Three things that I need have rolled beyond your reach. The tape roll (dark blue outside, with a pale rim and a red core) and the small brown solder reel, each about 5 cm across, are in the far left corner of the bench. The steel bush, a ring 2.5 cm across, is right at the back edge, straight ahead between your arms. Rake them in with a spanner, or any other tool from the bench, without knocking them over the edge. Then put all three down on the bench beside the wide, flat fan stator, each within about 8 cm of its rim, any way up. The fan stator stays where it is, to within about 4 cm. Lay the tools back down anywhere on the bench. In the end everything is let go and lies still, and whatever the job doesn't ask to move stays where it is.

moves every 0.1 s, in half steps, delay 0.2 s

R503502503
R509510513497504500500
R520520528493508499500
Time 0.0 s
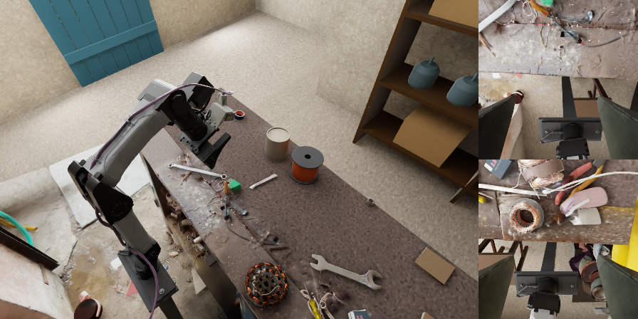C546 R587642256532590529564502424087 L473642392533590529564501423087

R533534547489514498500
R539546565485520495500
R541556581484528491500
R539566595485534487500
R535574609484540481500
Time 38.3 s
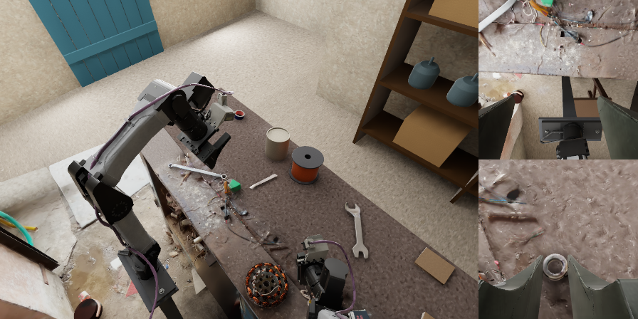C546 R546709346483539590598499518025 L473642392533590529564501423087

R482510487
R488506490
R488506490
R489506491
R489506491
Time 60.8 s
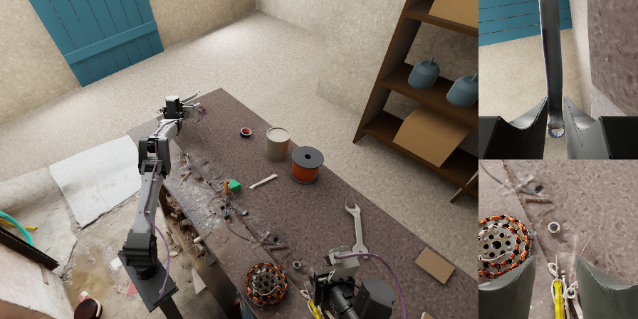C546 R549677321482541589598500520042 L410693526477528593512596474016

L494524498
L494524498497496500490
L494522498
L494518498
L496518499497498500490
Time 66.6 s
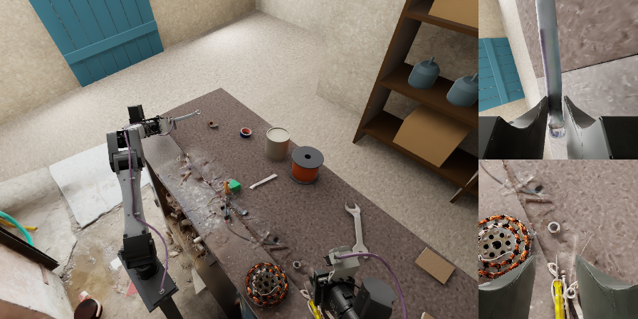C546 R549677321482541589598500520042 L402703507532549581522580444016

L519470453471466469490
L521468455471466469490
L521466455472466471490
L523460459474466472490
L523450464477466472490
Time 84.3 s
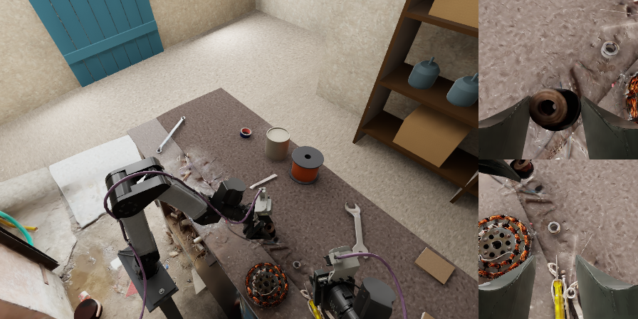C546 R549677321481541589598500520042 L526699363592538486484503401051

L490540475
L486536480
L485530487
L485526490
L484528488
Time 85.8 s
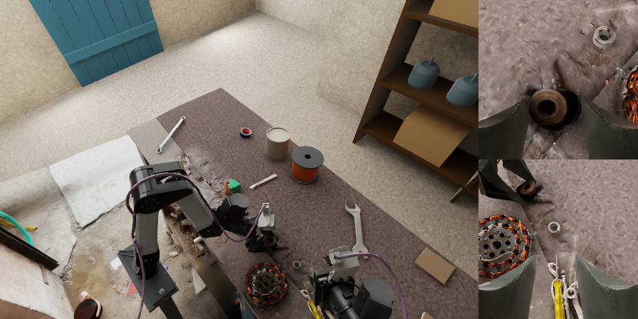C546 R549677321481541589598500520042 L528710358591540487485502401051

L493502496
L494500498
L496500499
L496500499
L496500499
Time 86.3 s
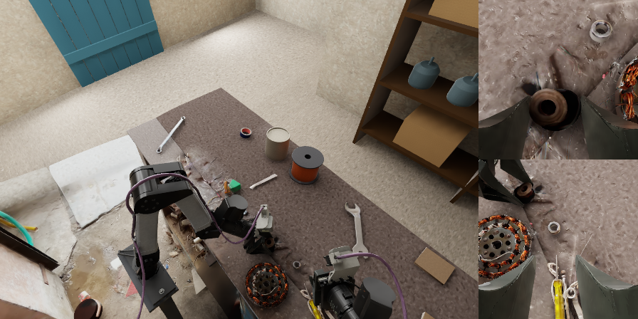C546 R549677321481541589598500520042 L526711357591540486485502401051

L496500499
hold
hold
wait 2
L500500500498502499526
L500500500498502499526
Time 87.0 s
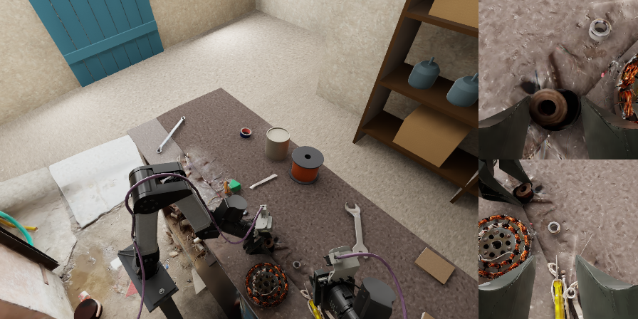C546 R549677321481541589598500520042 L526711357591540486485501401051

L502498501498502499522
hold
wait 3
L499486502
L495470503
L489442509501498498500
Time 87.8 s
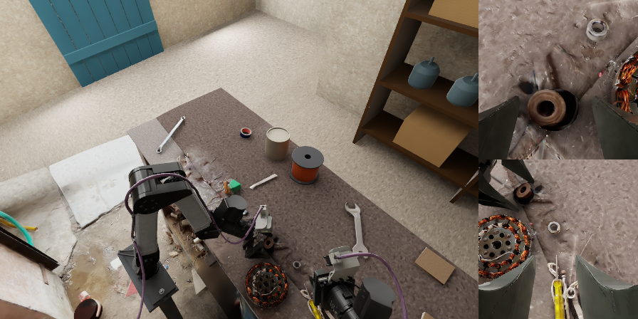C546 R549677321481541589598500520042 L526711356591540485484501401076

L493414518504496495500
L499388538508492488500
L507376556510488485500
L513380580510484485500
L512390593509482487500
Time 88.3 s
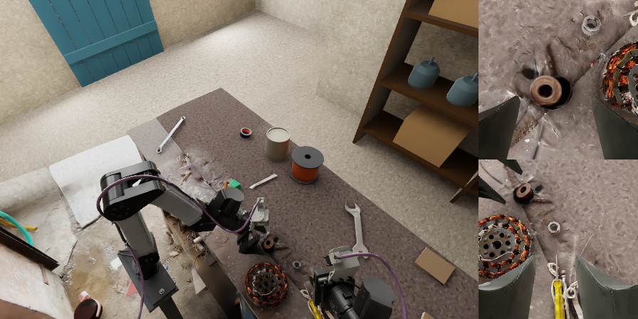C546 R549677321481541589598500520042 L520703358588546487487496401076

L510410599510480488500
L505426595512482489500
L508442568512488489500
L504452569511488491508
L497462577509486492508
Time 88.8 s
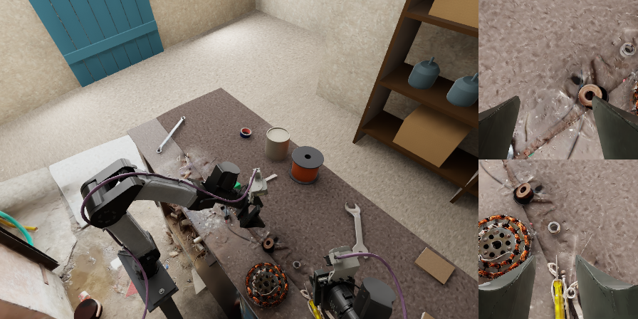C546 R549677321481541589598500520042 L519690375589545500502496400076

L493468594509482492505
L491476596510482495500
L491484596507482498500
L491482596508482497500
L490482597508482497500
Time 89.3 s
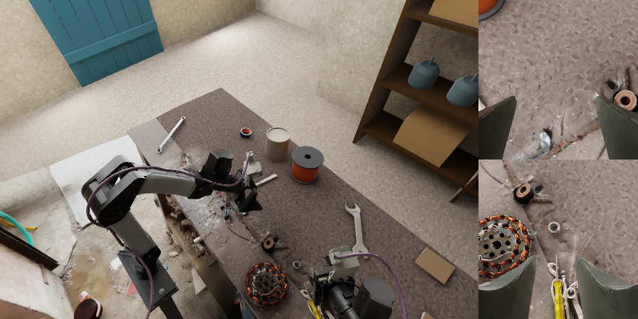C546 R549677321481541589598500520042 L516687390589543513516497401084

L488484596507482498500
L490482597508482499500
L490482597508482499500
L487486600508480499500
L485488603508480499500
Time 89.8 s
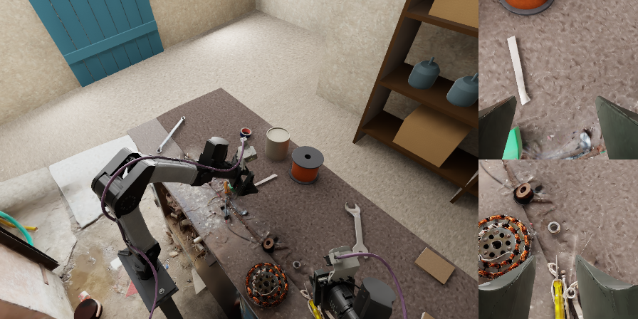C546 R549677321481541589598500520042 L512687407586544525529497404084

L483488605508478499500
L482488606507476501500
L482488603507476501500
L481488605507474501500
L479490606507474501500
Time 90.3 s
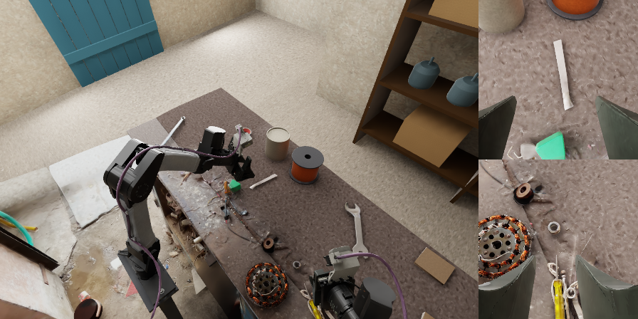C546 R549677321481541589598500520042 L508687425582544536541498409084

L478490605504474501500
L477492607504472501500
L477490607504472501500
L477492607504472501500
L474492607506472502500
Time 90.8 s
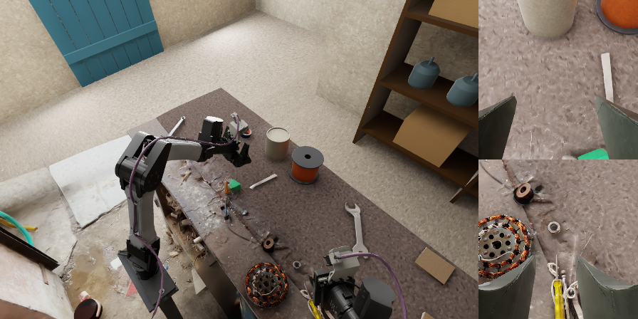C546 R549677321481541589598500520042 L504687443576544548554498416084

L474492607506472502500
L472494606506472502500
L479496606504474501500
L486500607503474503500
L490502603504476501500
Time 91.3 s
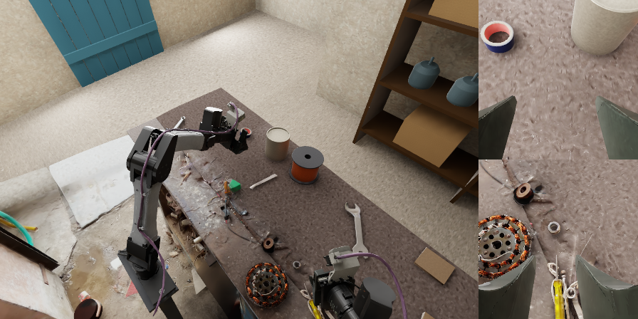C546 R549677321481541589598500520042 L500687460568545558565499424084

L501506599504478501500
L510512599504480501500
L515514595504482501500
L509510569506486502500
L508506558506486502500
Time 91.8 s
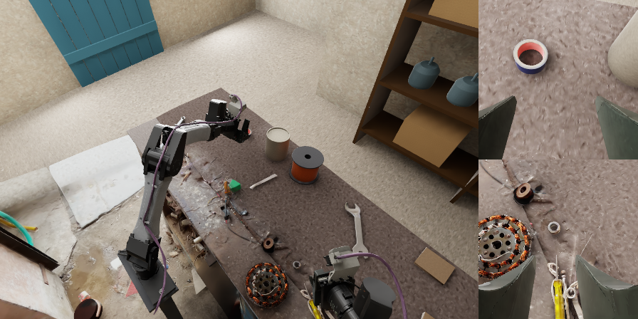C546 R549677321481541589598500520042 L501690479560546565574499433084

L510500556507488501500
L514500557507488501500
L511508549504490501500
L509508542504492501500
L507506535504492501500
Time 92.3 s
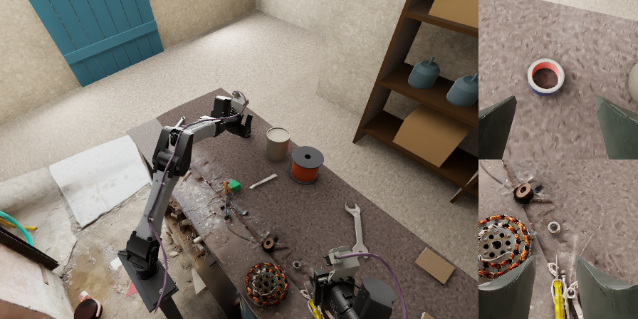C546 R549677321481541589598500520042 L503692489556546569578500437084

L506502529504494501500
L506500529504494501500
L508500528504494501500
L508504528504494501500
L507506525504494501500
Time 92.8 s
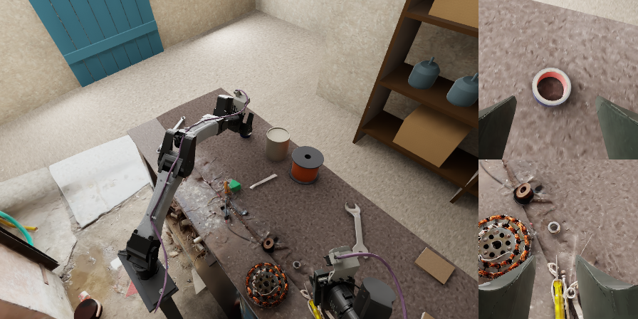C546 R549677321481541589598500520042 L504693494555546570579499439084

L504504520504494501500
L504502514504494501500
L504500511504496501500
L504498511504496501500
L504498511504496501500
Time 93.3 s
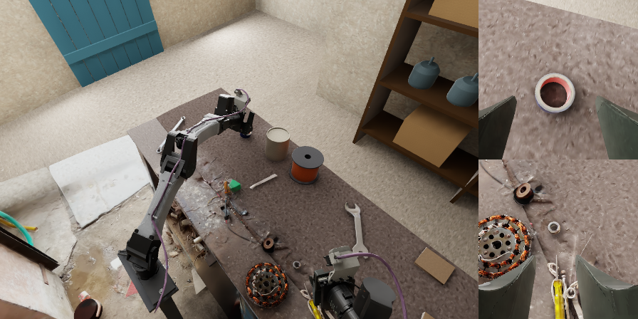C546 R549677321481541589598500520042 L505694496554546571580499440084

L505500507
L505504504
L507502501
L506500500
L503498500
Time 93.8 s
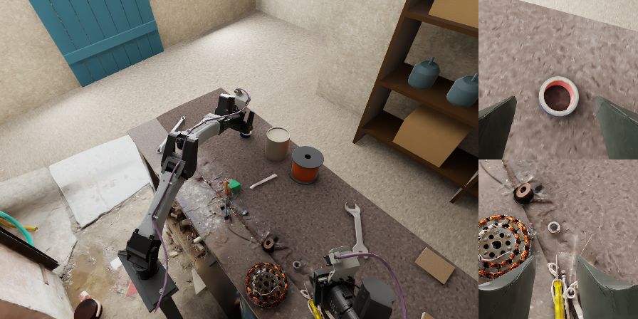C546 R549677321481541589598500520042 L505694497552546572581501441084

hold
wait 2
L503506505
L506516511501500498500
L511536515
L511548515501500498500
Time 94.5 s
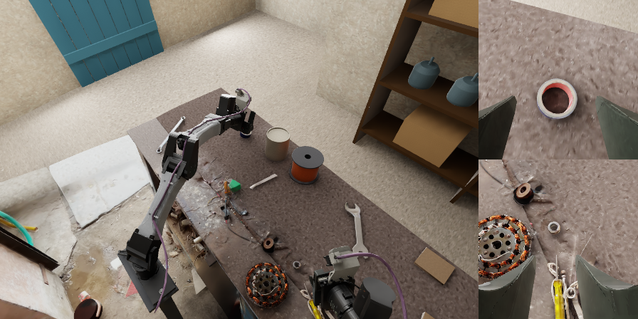C546 R549677321481541589598500520042 L506694498552545573581501441084

L511542512
L510534506
L510520506
L508514507
L508514507
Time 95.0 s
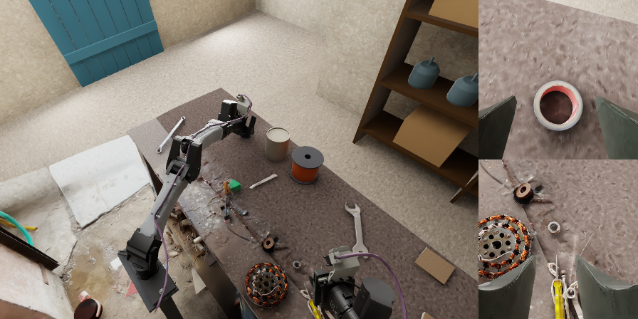C546 R549677321481541589598500520042 L507703500552545573581501441084

L505516504
L504516501
L504518501
L503518500
L501518498
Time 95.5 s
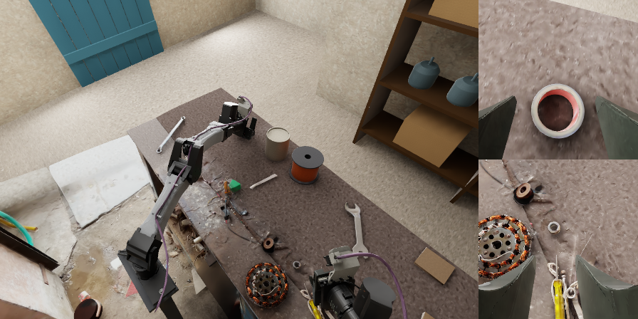C546 R549677321481541589598500520042 L508705502552544573581501441084

L503514497
L503512497
L503512497
L501514496
L501512496
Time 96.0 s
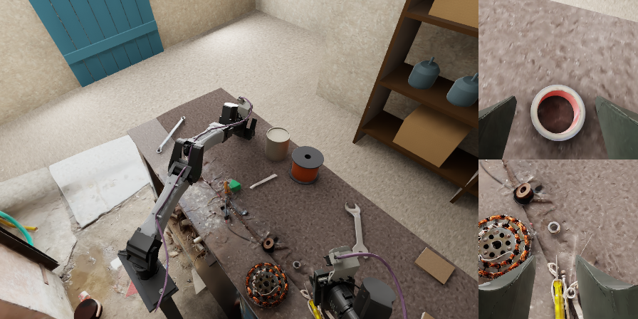C546 R549677321481541589598500520042 L508706502552543573581501441084

L501512496
L500514494
L498514496
L498514496
L497510497
L498508499
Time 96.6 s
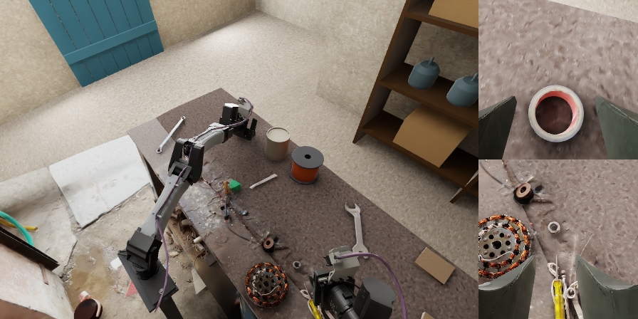C546 R549677321481541589598500520042 L509706502553543573581501441084

hold
hold
hold
L500500500500500500460
L499500502500500500460
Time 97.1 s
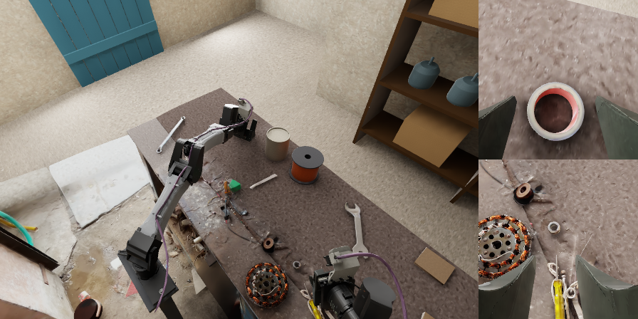C546 R549677321481541589598500520042 L508707501552544573581501441084

L500500500500500500466
L500498500500500500479
L500498500500500500479
L500498500500500500479
L500484494
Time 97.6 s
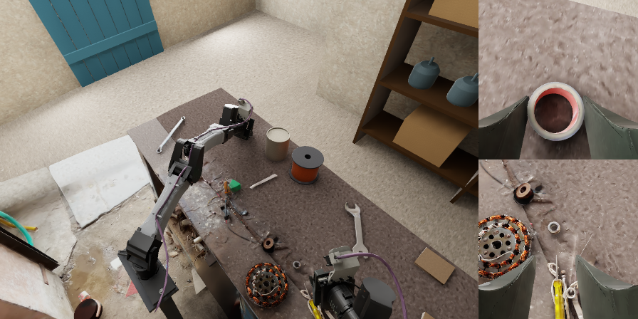C546 R549677321481541589598500520042 L508707501552544573581501441055

L499470489500502500490
L498446472500504500490
L498420456500506500490
L501398435503512500490
L506374420508518497490
L510366416512522495490
L513362418517526493490
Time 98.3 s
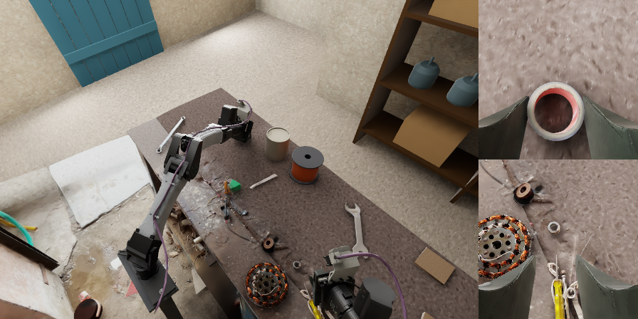C546 R549677321481541589598500520042 L506707493552550569580499440055

L513374424517526493490
L510394418514528493490
L509408413512530495490
L510416424512528495490
L511416423515528495490
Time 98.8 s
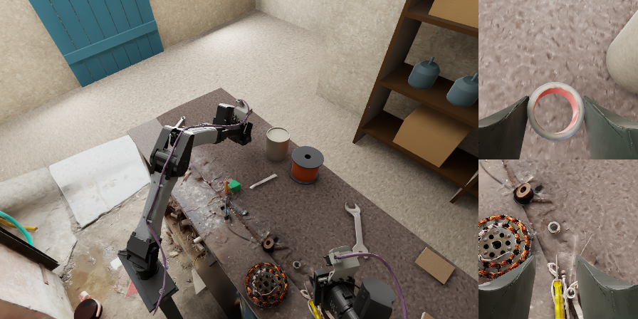C546 R549677321481541589598500520042 L506696476560549563573498432055

L511420417517530493490
L511424435515524492490
L511426433515526492490
L507432424514526493490
L508436409514530493490
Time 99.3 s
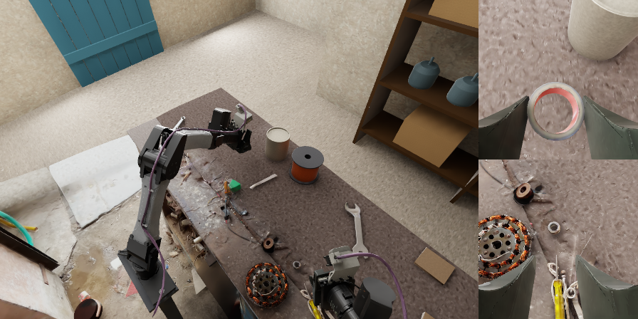C546 R549677321481541589598500520042 L506693462568549555563498423055

L510432406515532492490
L509432404515532492490
L509436404514532493490
L509438404515532492490
L509442404515532492490
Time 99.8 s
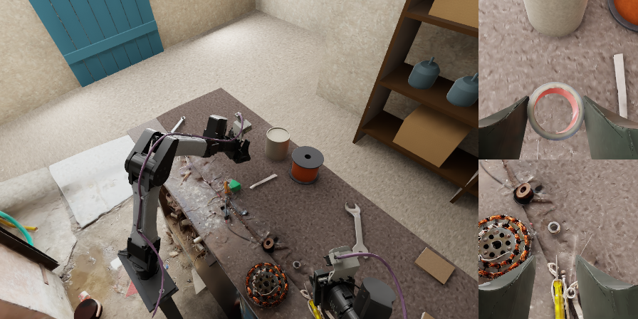C546 R549677321481541589598500520042 L506691445575549544552497415055

L507446403512532492490
L506446405512532492490
L506448402512532492490
L504454400512532492490
L503456399511532494490
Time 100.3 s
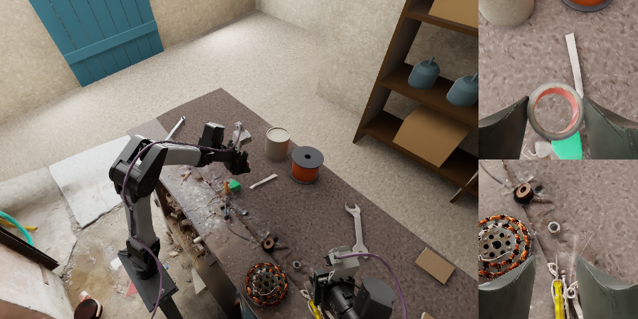C546 R549677321481541589598500520042 L506689428581548533540497408055

L501460398509532492490
L501460401509530492490
L503462399509530492490
L503466399509530492490
L500470402509530492490
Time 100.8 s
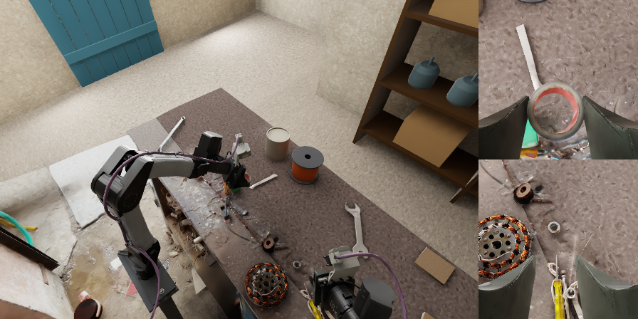C546 R549677321481541589598500520042 L506687408586547519523498403055

L499482404508528491490
L499492404507526492490
L499498406507524492490
L501500413508522491490
L501502416509520489490
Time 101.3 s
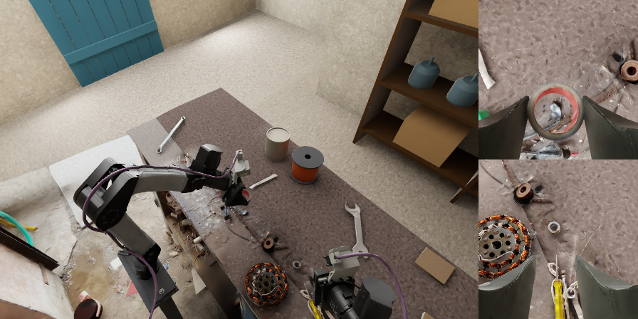C546 R549677321481541589598500520042 L506689389588548506508497400055

L498508416508518491490
L495514417505516494490
L497514421504514493490
L497516424502512494490
L496520425502512494490
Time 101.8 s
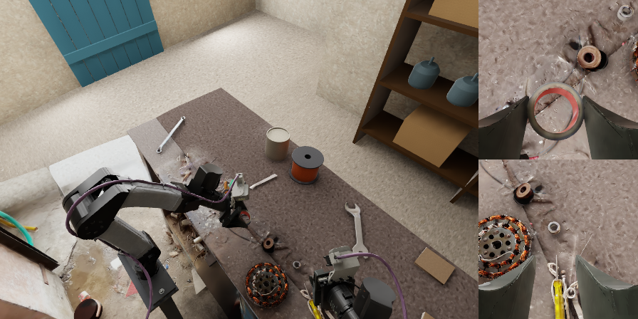C546 R549677321481541589598500520042 L506695371589546495495499400055

L496522428502510494490
L495522435502508494490
L497508461
L497512473
L500514479501500496490
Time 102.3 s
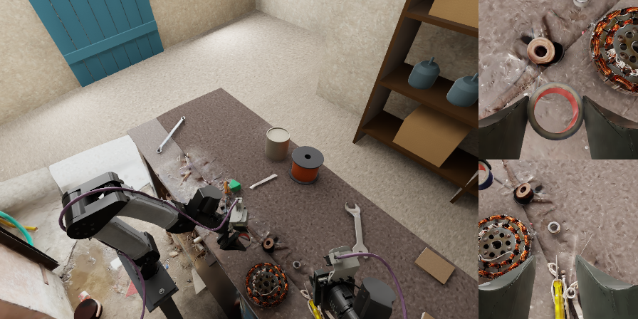C546 R549677321481541589598500520042 L505702355588545486485500401055

L497524476
L494526482
L496518489
L498514493
L498512493
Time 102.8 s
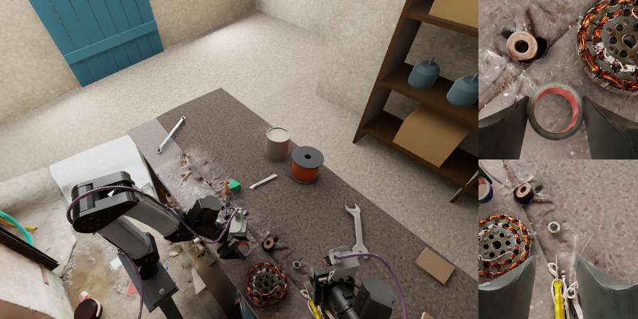C546 R549677321481541589598500520042 L505707351588544486484500401055

L498508493
L498508493
L498506493
L498506493
L498502496
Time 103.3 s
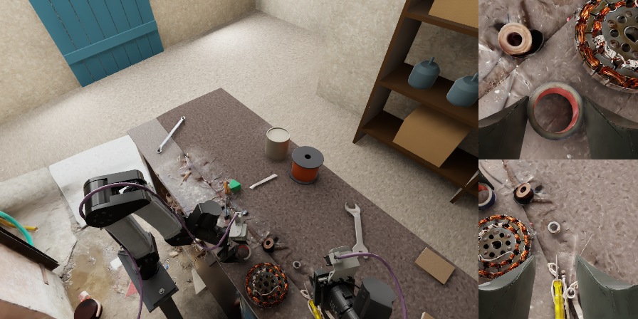C546 R549677321481541589598500520042 L505711350588545486485500401055

hold
L497498497
L497498497
L497498497
L496498499
